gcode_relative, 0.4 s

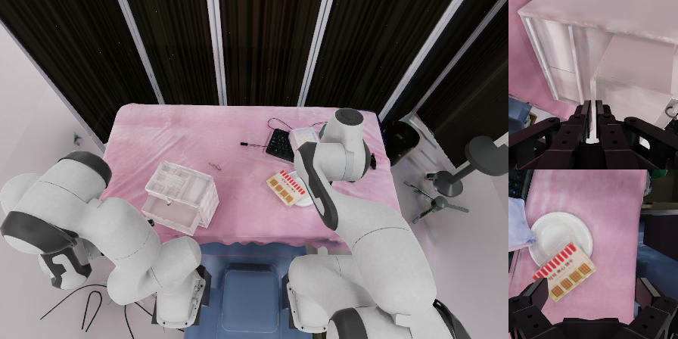R 330 -245 309, -1 -1 -100, -100 0 1, 85. L 186 377 145, 51 -81 -27, 33 -10 94, 6. Camera -112 -8 1159, 48 -1 -88, 3 -100 2

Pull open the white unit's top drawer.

T2 G91 G1 X-19.8 Y6.1 Z0.0 A0.0 B0.0 C0.0 S0.1
